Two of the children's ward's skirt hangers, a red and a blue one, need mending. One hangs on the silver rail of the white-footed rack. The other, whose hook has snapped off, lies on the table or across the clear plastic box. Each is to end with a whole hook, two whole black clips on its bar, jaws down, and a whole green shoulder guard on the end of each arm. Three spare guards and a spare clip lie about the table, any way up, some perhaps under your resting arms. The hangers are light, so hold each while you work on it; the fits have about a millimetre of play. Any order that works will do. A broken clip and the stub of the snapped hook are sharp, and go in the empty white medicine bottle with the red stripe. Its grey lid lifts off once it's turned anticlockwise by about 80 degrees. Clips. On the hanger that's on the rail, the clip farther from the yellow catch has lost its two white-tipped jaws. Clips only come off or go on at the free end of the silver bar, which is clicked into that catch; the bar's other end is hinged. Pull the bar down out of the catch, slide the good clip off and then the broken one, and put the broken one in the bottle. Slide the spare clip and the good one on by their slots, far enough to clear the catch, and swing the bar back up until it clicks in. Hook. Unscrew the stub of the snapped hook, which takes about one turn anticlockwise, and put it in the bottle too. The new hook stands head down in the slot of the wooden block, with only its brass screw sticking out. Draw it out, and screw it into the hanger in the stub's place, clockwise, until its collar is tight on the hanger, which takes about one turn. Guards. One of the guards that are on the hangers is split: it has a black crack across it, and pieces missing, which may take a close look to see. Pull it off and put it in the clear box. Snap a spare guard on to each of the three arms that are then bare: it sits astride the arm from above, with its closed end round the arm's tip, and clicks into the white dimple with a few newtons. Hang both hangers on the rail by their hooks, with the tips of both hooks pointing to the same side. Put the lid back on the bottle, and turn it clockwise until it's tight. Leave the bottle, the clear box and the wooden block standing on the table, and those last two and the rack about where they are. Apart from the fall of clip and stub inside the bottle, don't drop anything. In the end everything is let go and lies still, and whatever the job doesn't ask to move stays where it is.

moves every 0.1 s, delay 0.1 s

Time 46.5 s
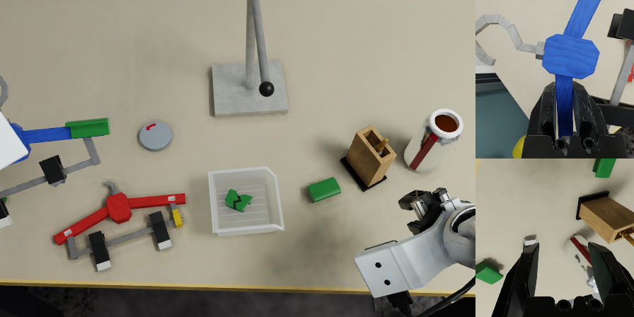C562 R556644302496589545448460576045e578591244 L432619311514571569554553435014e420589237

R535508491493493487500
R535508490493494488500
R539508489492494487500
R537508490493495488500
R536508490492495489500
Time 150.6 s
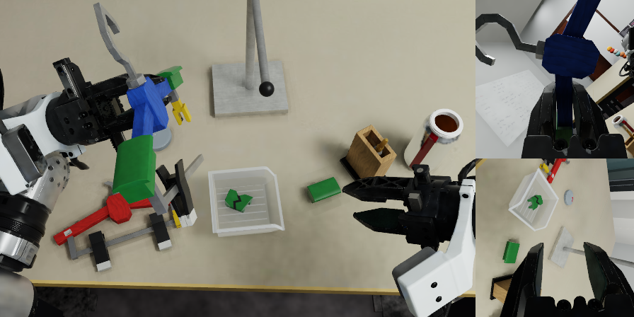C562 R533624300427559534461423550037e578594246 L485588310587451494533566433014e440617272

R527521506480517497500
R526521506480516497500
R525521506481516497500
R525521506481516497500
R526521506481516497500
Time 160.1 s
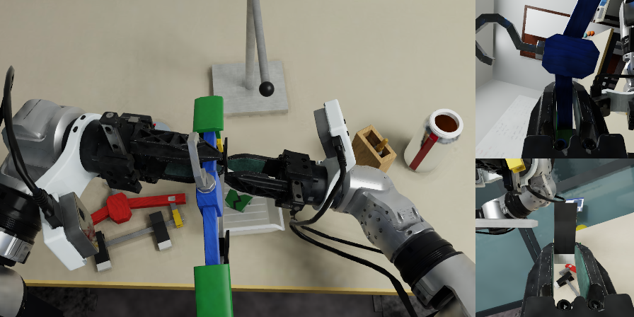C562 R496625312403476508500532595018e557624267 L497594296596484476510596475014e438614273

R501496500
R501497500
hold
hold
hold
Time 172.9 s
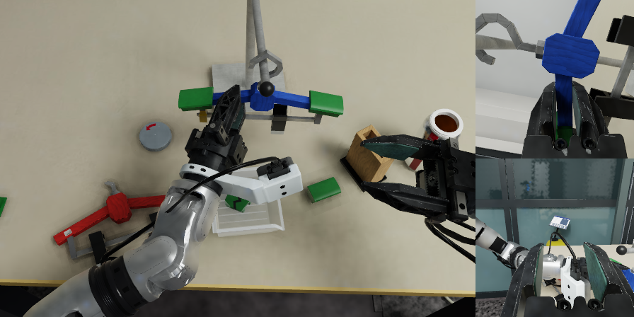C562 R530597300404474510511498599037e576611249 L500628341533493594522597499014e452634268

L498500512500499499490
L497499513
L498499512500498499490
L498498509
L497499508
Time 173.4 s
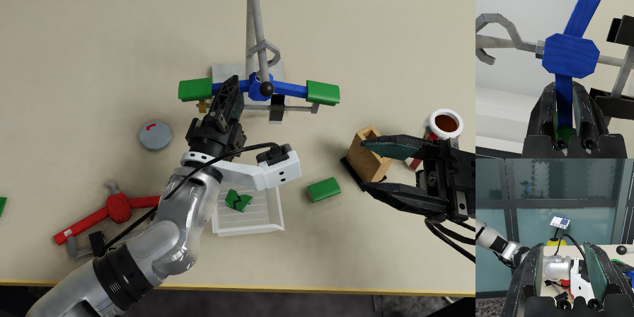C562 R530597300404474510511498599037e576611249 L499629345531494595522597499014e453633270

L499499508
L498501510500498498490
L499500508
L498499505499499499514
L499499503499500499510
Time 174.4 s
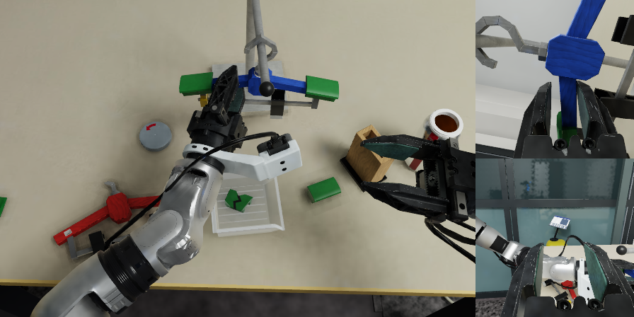C562 R530597300404474510511498599037e576611249 L499629348530493595524597500024e455632271

hold
hold
hold
L498501493
L497503487
L495503480
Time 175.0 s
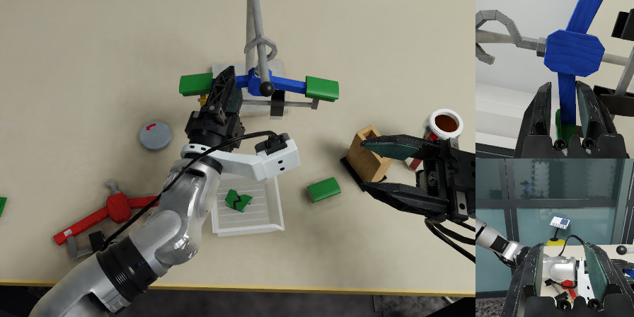C562 R530597300404474510511498599037e576611249 L498630347529494595524597499024e453633269

L497501477
L489502472500500499500
L485503468499499497500
L475506471496497492512
L471506476494497488512
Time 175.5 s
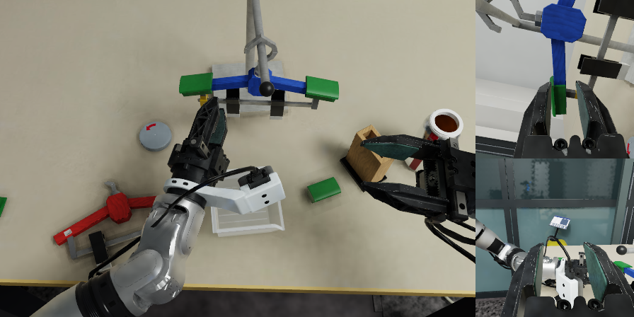C562 R530597300404474510511498599037e576611249 L492633335528496596527596496027e446637262

L471505483494496488507
L470505486494496487500
L468506486493496485500
L471506488494496487500
L472505488494497487500
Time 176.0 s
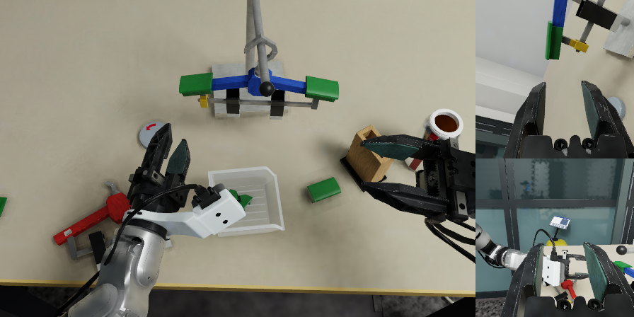C562 R530597300404474510511498599037e576611249 L477637328520503598546588488034e439640251

L470507487493496486500
L472507488493497488500
L472506488493497487500
L469509486492497486500
L472509487493497488500
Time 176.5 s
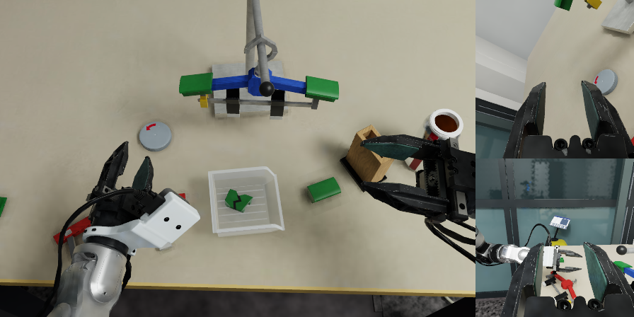C562 R530597300404474510511498599037e576611249 L464641323515512598562576482034e435640241

L472507488494496487500
L469508487493496486500
L472509488493497488500
L471507488493497488500
L468511487491496486500
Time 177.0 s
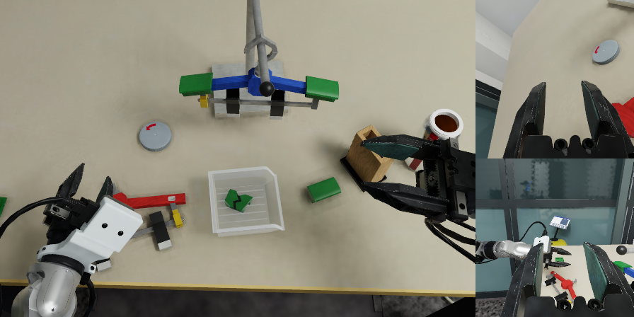C562 R530597300404474510511498599037e576611249 L452644319512519598576562479034e432639231

L470511487492496488500
L469510487492496487500
L467511486491496487500
L470511487492496488500
L469511487492496488500
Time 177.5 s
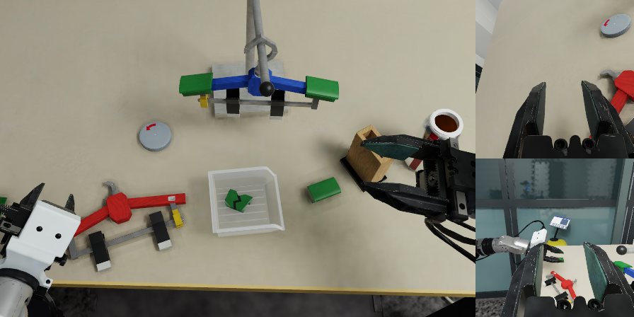C562 R530597300404474510511498599037e576611249 L439649313510529595587543478034e431637225

L466513485491495486500
L469512486492496488500
L468511486492495488500
L466512485491495487500
L468512485491495488500
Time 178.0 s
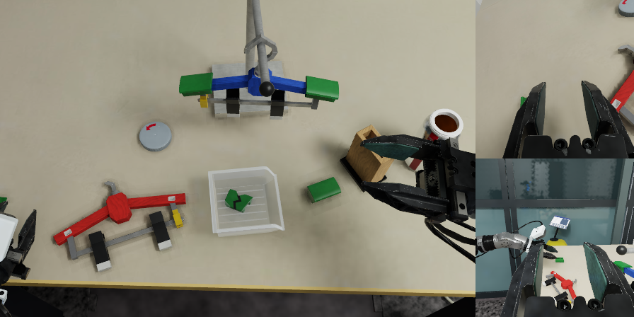C562 R530597300404474510511498599037e576611249 L426652309510537592595524480034e429635222

L470513485491496488500
L472513486492496489500
L473512487492496489500
L477510489493496491500
L482510493494497493500
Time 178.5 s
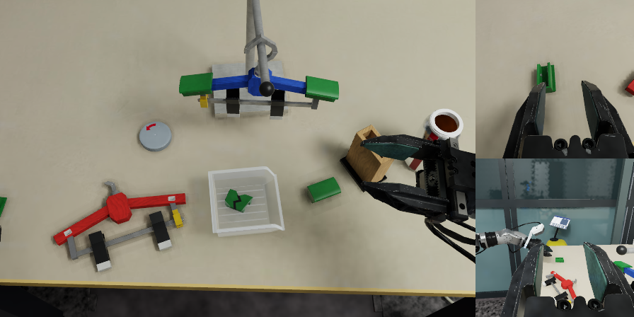C562 R530597300404474510511498599037e576611249 L414656305512545589598506484034e427633223

L487511496496498495500
L490512498496498496500
L493512498496499498500
L493511497496499498500
L493511497497499499500
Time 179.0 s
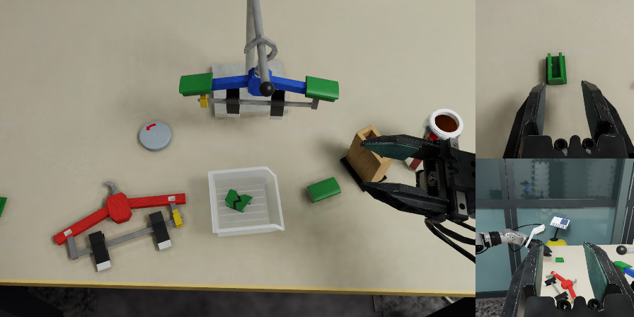C562 R530597300404474510511498599037e576611249 L411659305513546588599500486034e427633226

L492510497497499499500
L494508497
L496507496497500500500
L497505496
L498503496
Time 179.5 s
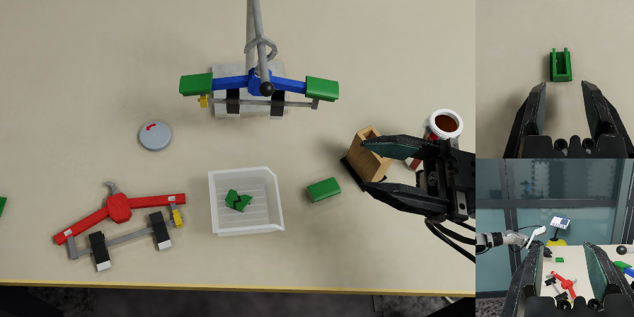C562 R530597300404474510511498599037e576611249 L410661306513547587599498487034e426633228

L497503496
L498502496
L498502496
L499502496
L499501498
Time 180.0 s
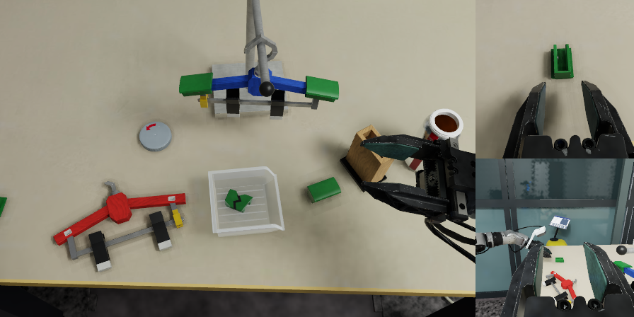C562 R530597300404474510511498599037e576611249 L409662305513549587599498487034e426633228

hold
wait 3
L501505506
L502508511499499500500
L502508511
L501509508
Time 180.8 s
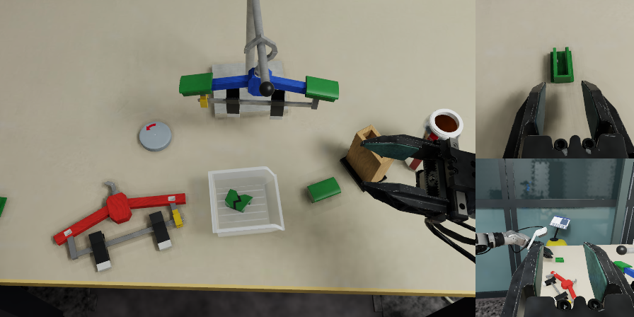C562 R530597300404474510511498599037e576611249 L410663308513549586599499486034e426633230

L501509508
L501508509
L502507508
L502506507
L502506507
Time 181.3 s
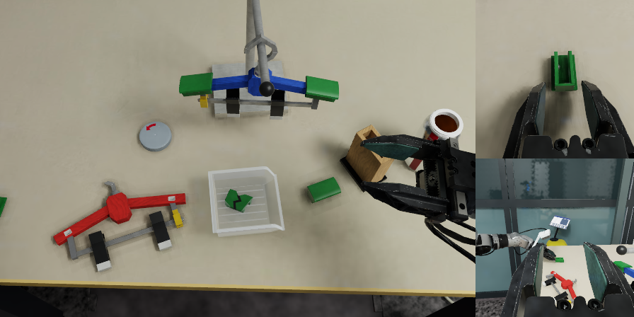C562 R530597300404474510511498599037e576611249 L410666311512549586599498487034e427634234

L502506508
L502504506
L502503503500500499466
L502501501500500499466
L502500502500500500479
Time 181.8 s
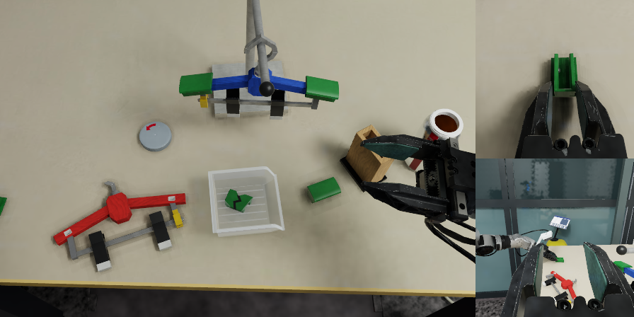C562 R530597300404474510511498599037e576611249 L410667312512550586599498488019e427634236

L502500502500500500482
L502500502500501500482
L502500501500501500482
hold
hold
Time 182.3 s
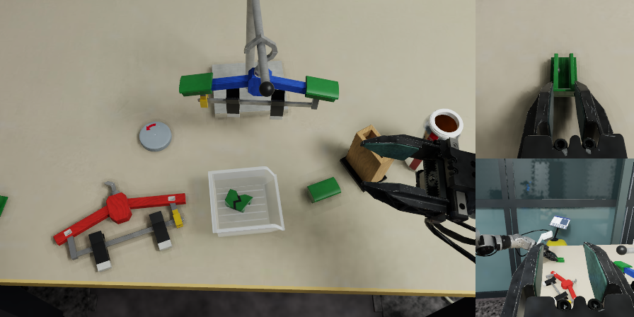C562 R530597300404474510511498599037e576611249 L410667313512550586599498487019e428634236

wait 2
R496504501497500502509 L511494501501502497490
R493508502495500503509 L522488502502504494490
R489512502492499505506 L530479500504507488490
R488513503491499506500 L532472499505509484490
R491510502494499504500 L522478498504507488490
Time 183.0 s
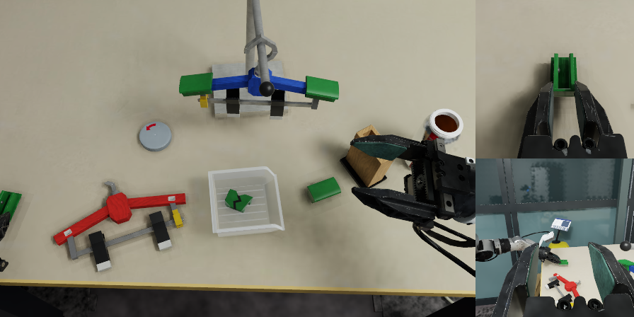C562 R526601301406469512511507599046e575614250 L420661312525545586597487478019e428635234

R491510502493499504500 L523477498505508488490
R489512503492499505500 L526475496505509485490
R486514503490499506500 L532471496506511482490
R486515503490499506500 L534471496506512481490
R486515503490499506500 L535473496506512481490
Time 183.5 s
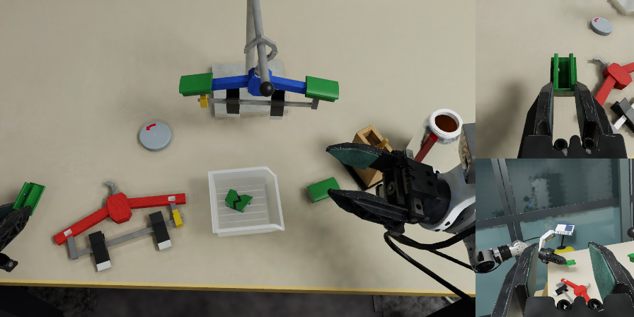C562 R522606302408465515509518598046e573618251 L431652311544533584589471465019e428635233

R486515503490499507500 L536474496506512481490
R487515503490499506500 L538474497506512480490
R487515503490499506500 L538475498506512480490
R487515504490499506500 L538475497506512480490
R487516504490499506500 L539476497506513481490
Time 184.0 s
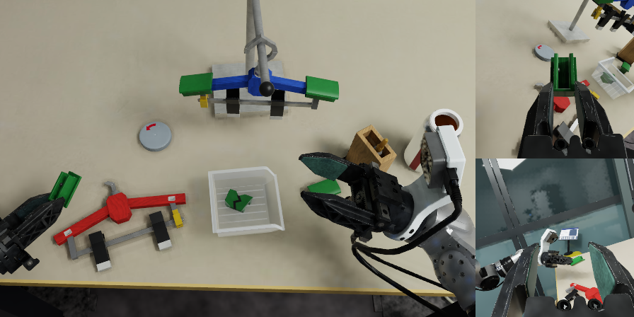C562 R516614304412458520506533594046e569625251 L449641310565509575569451446019e431638234

R487516504490499506500e488517500 L540476496506513481490
R487516503490499506500e487517500 L540476497506513481490
R490511502493499503500 L527484497504509487490
R491510502494499502500 L528485497503509487490
R489512501493499503500 L532484496504510486490
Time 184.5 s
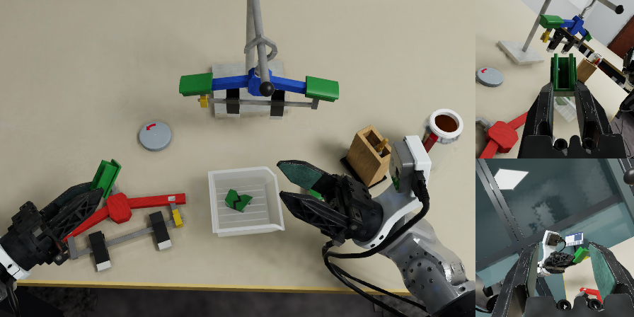C562 R512618305415454525503544590046e565630252 L460634309574491566551443435019e435641237

R489511500494499503500 L529485497503509488490
R489511500494499503500 L530486497503509488490
R488512501494499504500 L534484497504510486490
R489511501494498504500 L532486497503509487490
R488509502494499504500 L532486497504509488490
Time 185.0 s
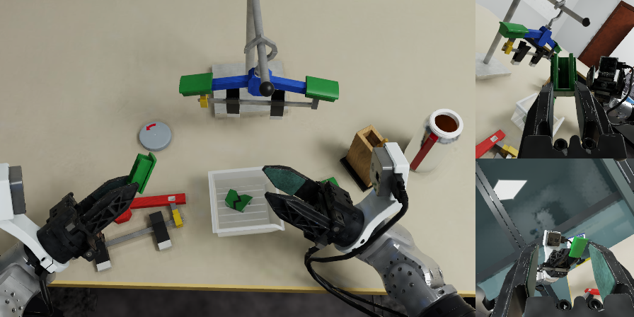C562 R508623307417452529500552585046e562633252 L474628308578473556531439427019e441645240

R487506501494498503500 L532486496504509488490
R486504501495498504500 L533486496504509488490
R489503500497498502500 L523490497502507492490
R490500500 L520491497502506493490
R491497500 L519492497502505493490
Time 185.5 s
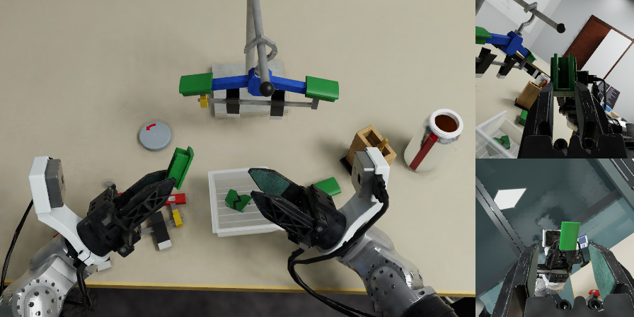C562 R505626308419451532498557582046e559635253 L483623307579461548517439422019e447647243

R491496500 L519492498502505493490
R492496499 L516493498502505495490
R492497498 L514495498501504496490
R492497498 L513496498501504496490
R492496498 L513495498501504496490
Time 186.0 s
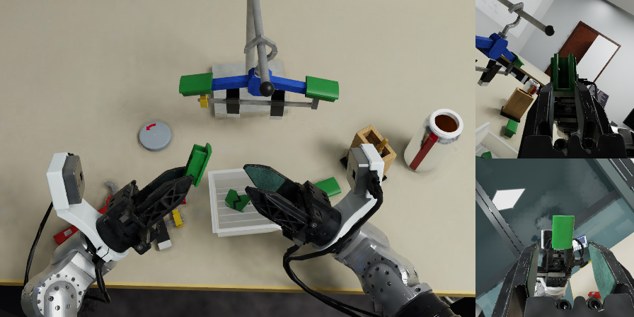C562 R503625309419451533498557582046e559635254 L488621307577454544509440421019e451648245

R492496498 L513495498501504496490
R492496497 L512496497501504496490
R493497497 L510497498501503497490
R494497496 L507497498501503499490
R494497496 L506497498
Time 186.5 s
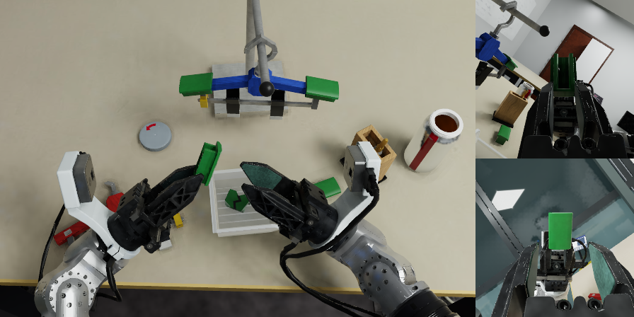C562 R503625309419451533499558582046e558635254 L491620307577451542506440420019e452648245

R494497496 L506498497
R494497496 L506498497
R495498497 L506498497
R497499498 L504498498
L503498499
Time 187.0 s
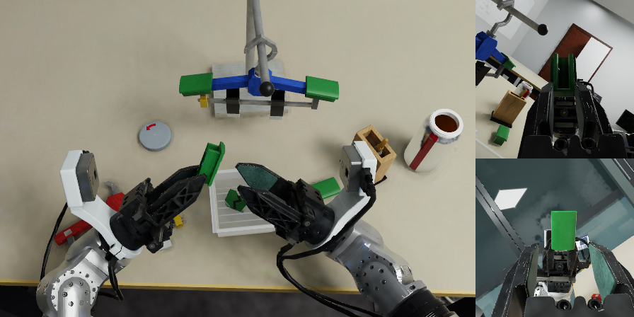C562 R501624308419451531497557582046e558635255 L492620307577452541505441420019e453648246

L501499499
hold
hold
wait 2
R494496502499500502500
R490494504499499503500
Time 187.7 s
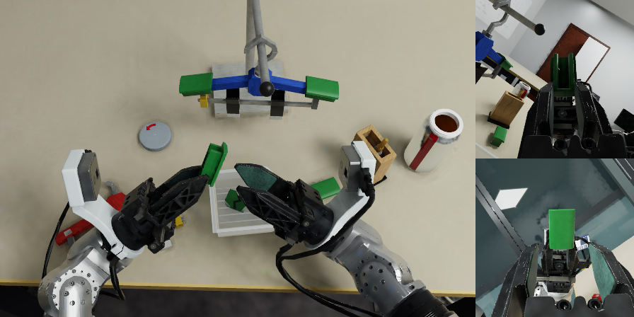C562 R501624308419450531496557582046e557635255 L492620307577451540504441419019e453648246

R491494504
R493497505
R494498505
R493497505
R494498504
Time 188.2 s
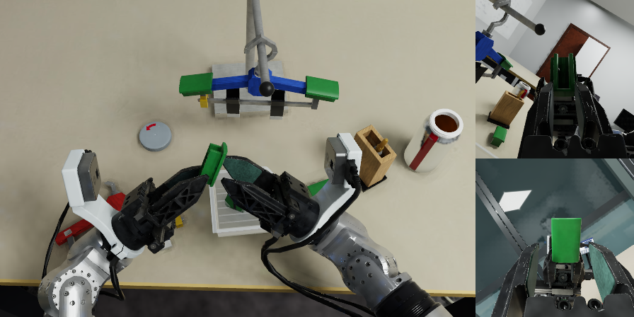C562 R496621310420448530494557582046e555636257 L492620307577451540504441420019e453648246

R494498503
R494498503
R494497503
R496498502500500501460
R498499501500500501460
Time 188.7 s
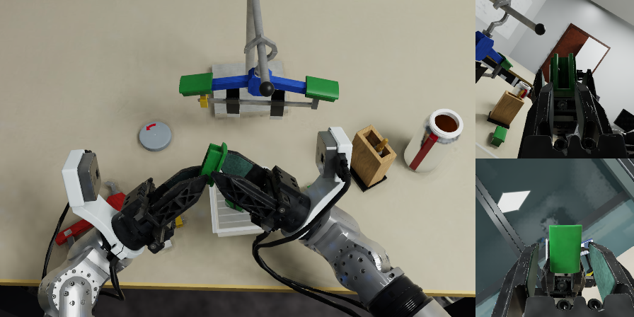C562 R494619310420448530494557582033e554636259 L492620307577451540504441420019e453648246

R500501501499500500468
R500500501500500500474
R500500501500500500474
R500501501500500500474
L501500501500500500514
L501500500500500500512
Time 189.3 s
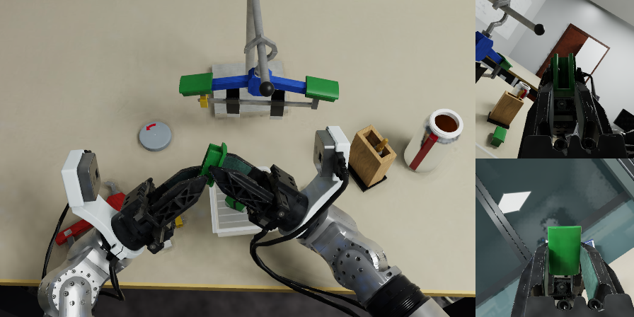C562 R494619311420448530494557582027e553636259 L492620307577451540504441419020e453648246

L501500500500500500510
hold
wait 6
L490506495500500501500
L480512491500500502500
L474517491499501510500
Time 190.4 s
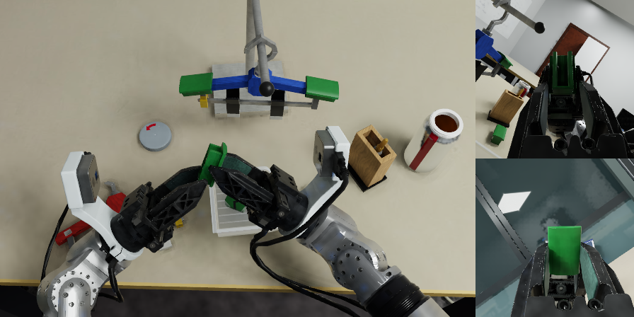C562 R494620311420448530494557582027e553636259 L490622305578452540504441420030e450647245

L474518494499501516500
L475519496498502521500
L476519497498501521500
L477519498498501521495
L478517499498501521494
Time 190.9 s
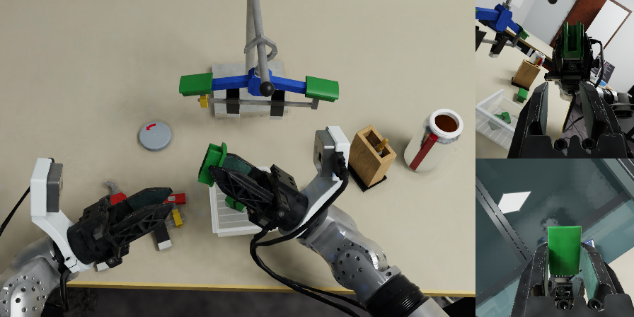C562 R494619311420448530494557582027e553636259 L480630302590477537518443420029e439643243

L478517501498501522500
L479517502498501522500
L480517503498501522500
L480516503498500522500
L479515504498500522500
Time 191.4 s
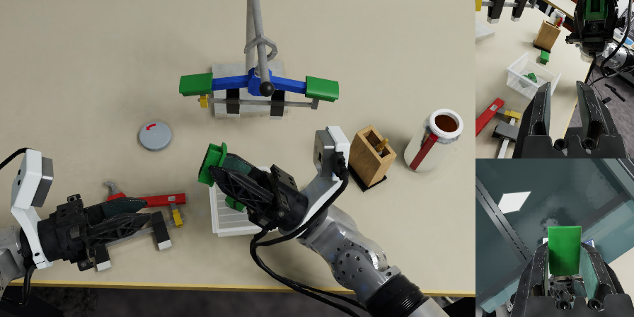C562 R494619311420448530494557582027e553636259 L472638302594510533533450420025e430635245

L479515504498500522500
L479515505498500522500
L479515505498500522500
L478514506498500522500
L477514506499499522500
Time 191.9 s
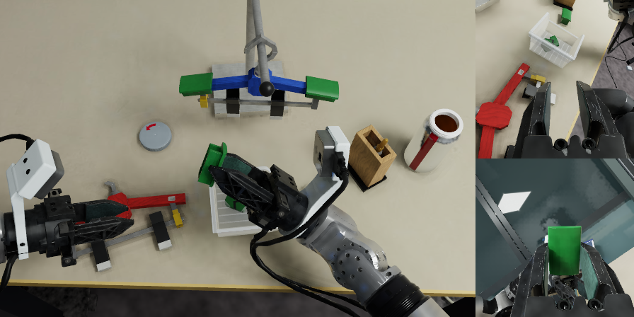C562 R494619311420448530494557582027e553636259 L466645303587541528545461419025e426628248

L477513507499499522500
L476512507499499523500
L476510508499500523500
L474511508498499523500
L473510509498499523500
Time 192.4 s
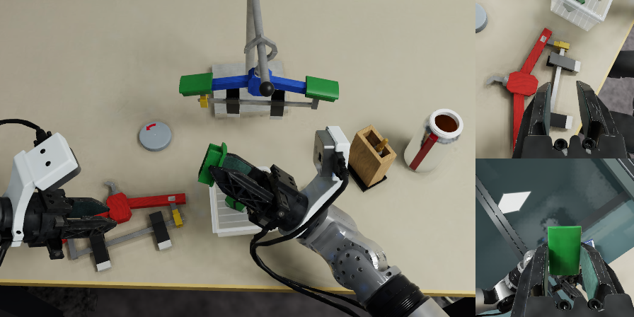C562 R494619311420448530494557582027e553636259 L458650304570568524551476418025e424621252

L472509509499499523500
L471509510499498523500
L473508510499498521500
L478505508500497515500
L484506506500497510500
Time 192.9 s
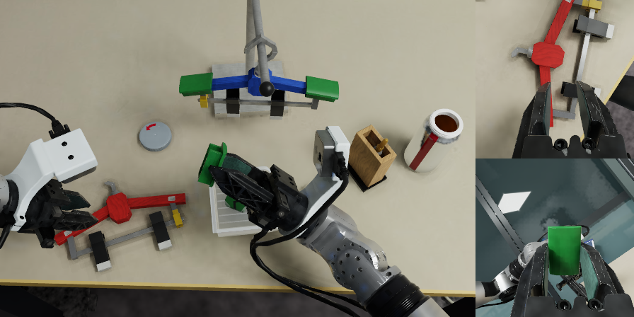C562 R494619311420448530494557582027e553636259 L450655307547586520554490416025e424617256

L488506506501497506500
L490505508502497505500
L491504508502497504500
L492503509503497504500
L492502509503497504500
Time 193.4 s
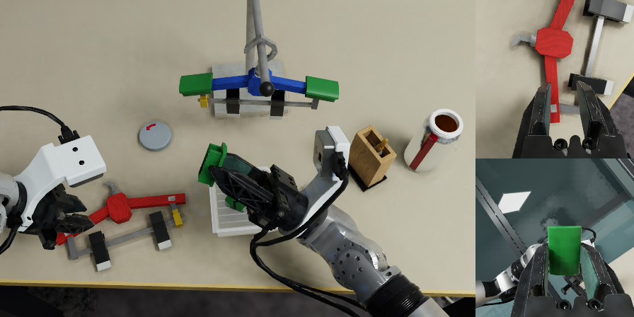C562 R494619311420448530494557582027e553636259 L449660307541589518554493416025e425617257

L492502509503497504500
L492499508502497502500
L492496507502497501500
L492495506503497501500
L493494506503497501500
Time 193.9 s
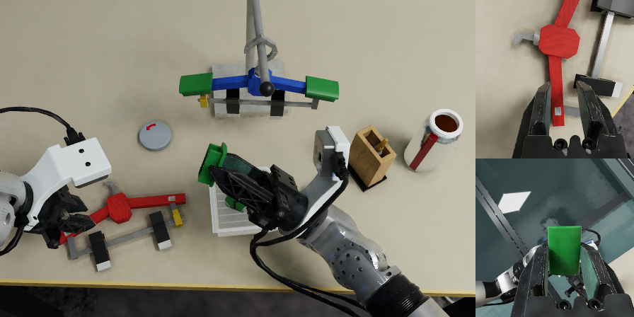C562 R494619311420448530494557582027e553636259 L448662308538590518554494416025e426618258

L493494506503497501500
L493494506503497500500
L494495505502497500500
L496496503
L498499501
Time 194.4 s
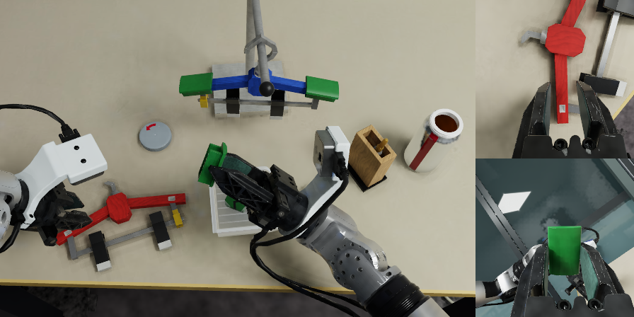C562 R494619311420448530494557582027e553636259 L447661309538590521556496417025e426618258

hold
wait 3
L501503501
L503507501501500500500
L504510502
L505511502
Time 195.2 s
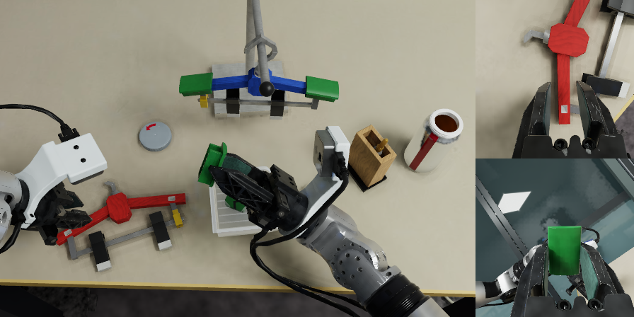C562 R494619311420448530494557582027e553636259 L447662310537590522557497418025e426618258

L505511503
L504513502501501500500
L503510501
L503508501
L503508501
